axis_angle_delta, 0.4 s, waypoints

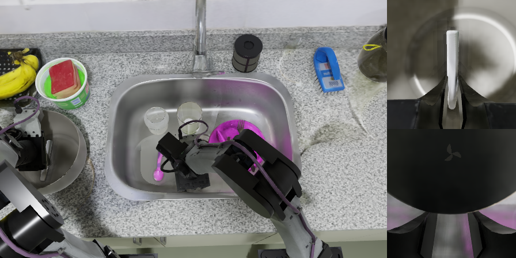R 235 31 62, 14 0 -99, 12 -99 1, 43. L 290 441 184, 45 -2 -89, -2 -100 1, 13. Camera -4 37 1024, 41 -1 -91, -3 -100 0

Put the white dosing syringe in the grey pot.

right position: 0.2 0.0 0.0; rotation: 0.12 -0.99 -0.07 0.6; gripper: 4.2
left position: 0.1 0.1 0.0; rotation: 0.96 -0.14 0.26 1.1; gripper: 0.0
